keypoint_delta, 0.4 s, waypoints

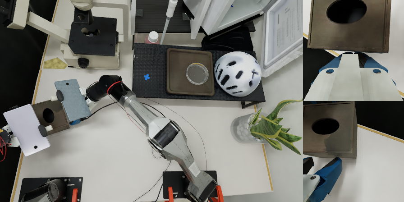R -243 815 135, -66 68 -30, -41 1 91, 56. L -376 789 89, 7 93 35, 38 31 -87, 0. Camera 854, 12 96 25, 99 -13 0

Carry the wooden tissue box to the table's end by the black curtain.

R486503491492492501492489492 L495527494505500499504501499
